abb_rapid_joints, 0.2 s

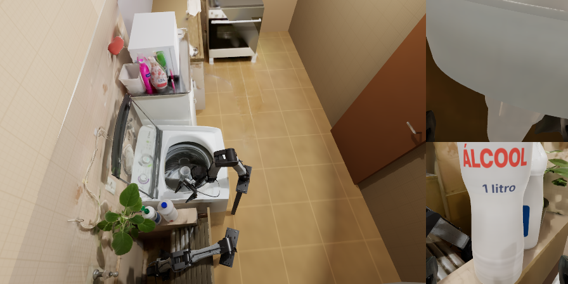R joints 23 113 36 75 -41 0, 359 46 613, 43 90 -2, 90 -43 -2, 94. L joints 29 204 150 -38 -1 -1, 391 452 91, -3 0 -100, 50 -87 -2, 97. Camera 59 395 1939, 14 -50 -85, -96 -27 0
T_ROB_R: MoveAbsJ [23.3,112.8,36.5,75.0,-41.5,0.0], vmax, fine, tool0;
T_ROB_R: g_MoveTo 94.1;
T_ROB_L: MoveAbsJ [29.2,203.6,150.1,-38.0,-1.2,-0.5], vmax, fine, tool0;
T_ROB_L: g_MoveTo 97.3;

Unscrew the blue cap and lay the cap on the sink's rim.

T_ROB_R: g_MoveTo 94.9;
T_ROB_L: MoveAbsJ [29.2,202.3,150.0,-36.9,0.0,0.0], vmax, fine, tool0;
T_ROB_L: g_MoveTo 98.2;
